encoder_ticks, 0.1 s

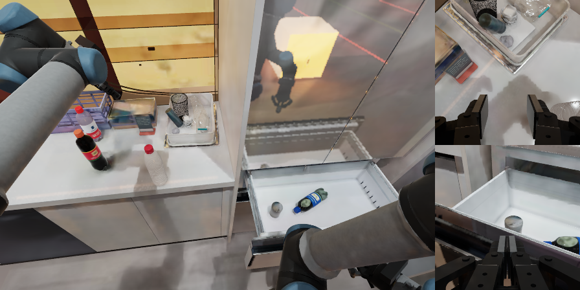R joints -299 -75 139 -93 -59 -164, 158 -507 318, 81 40 -42, 45 -89 1, 1. L joints -187 -80 81 -111 -109 40, 645 229 673, 29 -35 -89, -77 -64 1, 35. Camera -8 -58 1094, 66 -8 -75, -12 -99 0
-1352,1191,3624,992,1379,179,1,-79,1140,2966,783,813,2501,35

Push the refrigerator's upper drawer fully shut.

-1381,1467,3492,1010,1423,102,0,37,999,3132,722,699,2589,35
